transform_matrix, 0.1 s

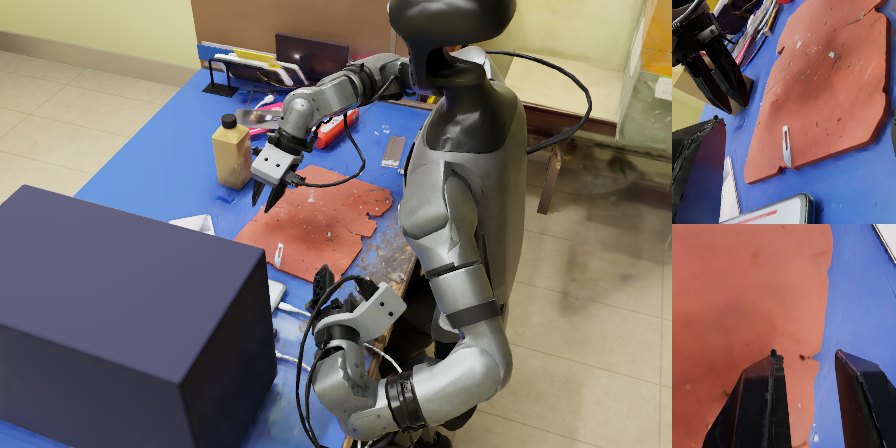R 303 7 50, 28 44 -86, 95 1 31, 16. L 112 159 85, 36 -92 -14, -58 -11 -81, 56. Camera -111 747 783, 26 -68 -68, -93 -36 0
right matrix: -0.141 0.951 0.276 0.303 0.900 0.007 0.436 0.007 0.412 0.310 -0.857 0.050; gripper: 0.016
left matrix: -0.728 -0.583 0.360 0.112 -0.370 -0.108 -0.923 0.159 0.577 -0.805 -0.137 0.085; gripper: 0.056

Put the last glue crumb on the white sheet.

right matrix: -0.412 0.903 0.122 0.252 0.859 0.340 0.382 -0.014 0.303 0.262 -0.916 0.049; gripper: 0.017
left matrix: -0.729 -0.583 0.360 0.112 -0.369 -0.109 -0.923 0.159 0.577 -0.805 -0.136 0.085; gripper: 0.055
